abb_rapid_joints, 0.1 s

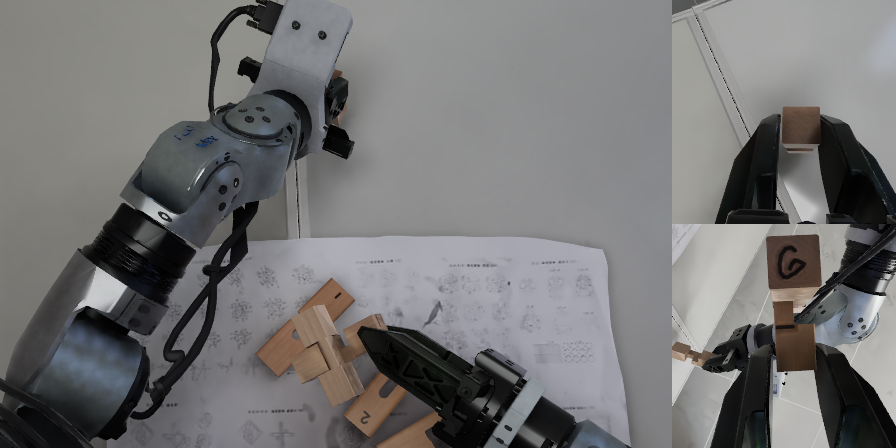R joints -32 -78 60 -40 -61 12 -14, 222 -31 156, 49 86 -14, -25 30 92, 19. L joints -73 17 -29 38 -50 49 16, 448 29 70, 69 -25 -68, -32 -95 2, 20. Camera 117 -12 708, 31 3 -95, 10 -99 0
T_ROB_R: MoveAbsJ [-31.8,-78.1,59.9,-39.8,-60.9,12.1,-14.0], vmax, fine, tool0;
T_ROB_R: g_MoveTo 19.4;
T_ROB_L: MoveAbsJ [-73.2,17.0,-28.9,38.3,-50.0,49.5,16.4], vmax, fine, tool0;
T_ROB_L: g_MoveTo 19.7;

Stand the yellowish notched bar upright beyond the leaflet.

T_ROB_R: MoveAbsJ [-30.4,-80.8,59.4,-37.9,-58.3,11.1,-18.4], vmax, fine, tool0;
T_ROB_R: g_MoveTo 0.0;
T_ROB_L: MoveAbsJ [-75.4,15.9,-29.4,41.6,-48.8,48.1,16.0], vmax, fine, tool0;
T_ROB_L: g_MoveTo 0.0;
